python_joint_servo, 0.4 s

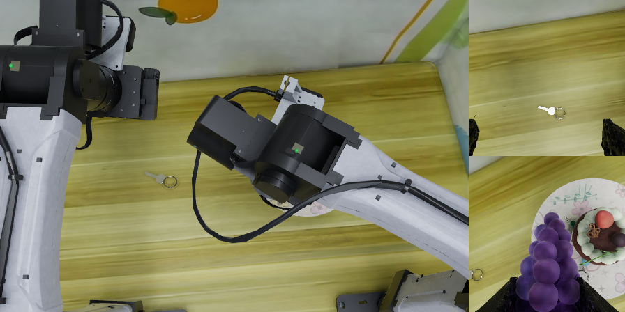R joints 55 88 89 -79 28 79, 234 -27 222, 48 -12 -87, -42 -90 -11, 41. L joints -7 83 94 -75 2 2, 323 189 260, 42 -9 -90, -17 -98 1, 87. Camera -10 52 834, 36 -3 -93, -8 -100 0
right.servo_j([0.967, 1.538, 1.554, -1.379, 0.489, 1.376])
right.gripper.move(0.041)
left.servo_j([-0.119, 1.453, 1.643, -1.307, 0.036, 0.038])
left.gripper.move(0.087)

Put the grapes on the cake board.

right.servo_j([0.968, 1.588, 1.442, -1.304, 0.519, 1.418])
right.gripper.move(0.026)
left.servo_j([-0.118, 1.460, 1.643, -1.304, 0.036, 0.039])
left.gripper.move(0.088)
